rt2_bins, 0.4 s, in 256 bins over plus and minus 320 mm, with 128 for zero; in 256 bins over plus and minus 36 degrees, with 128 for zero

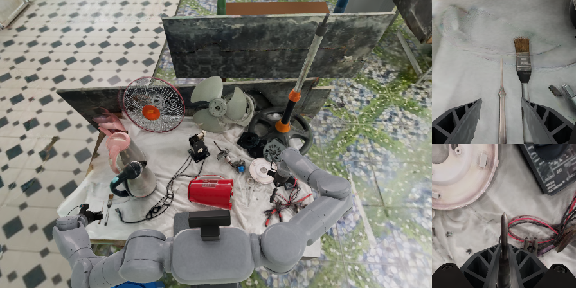R 376 -349 98, -13 6 -99, -44 -90 1, 6. L 285 628 53, 52 -1 -85, -1 -100 0, 42. Camera -96 -20 1329, 52 -1 -85, -4 -100 -2

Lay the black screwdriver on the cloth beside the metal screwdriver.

0 128 128 128 128 128 128 255 128 128 129 128 128 128 118
